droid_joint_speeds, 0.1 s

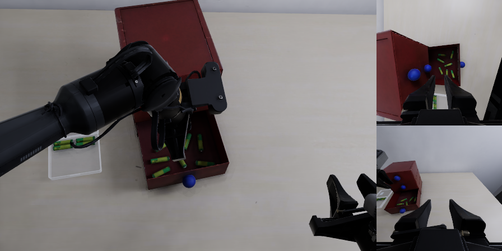R joints 4 14 -19 1 35 1, 175 -286 243, 91 8 -41, 8 -100 -2, 41. L joints -48 108 -92 3 62 30, 299 -21 189, 25 -18 -95, -95 -22 -21, 21. Camera 14 -19 722, 46 -3 -89, 3 -100 5

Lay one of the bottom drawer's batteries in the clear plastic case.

[0.00, 0.00, 0.00, 0.00, 0.00, 0.00, 0.58, 0.04, 0.26, -0.04, -0.08, 0.07, 1.64, 0.79]
